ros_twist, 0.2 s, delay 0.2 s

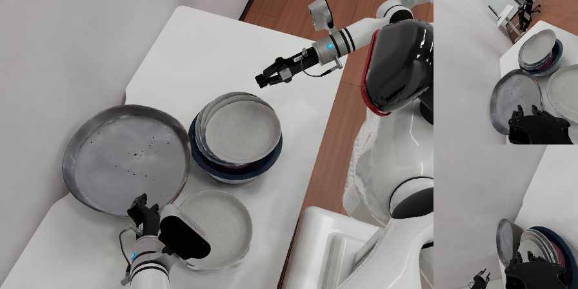R 303 -185 224, 75 53 -39, -24 -33 -91, 19. L 423 203 237, 43 -71 -56, -71 12 -69, 26. Camera 183 471 1023, 17 -49 -86, -94 -34 0

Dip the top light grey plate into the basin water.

right_twist: {linear: {x: -0.129, y: 0.134, z: -0.024}, angular: {x: 0.74, y: 0.86, z: 0.03}}
right_gripper: {position: 0.018}
left_twist: {linear: {x: -0.042, y: -0.043, z: 0.011}, angular: {x: 0.51, y: -0.14, z: -0.65}}
left_gripper: {position: 0.026}
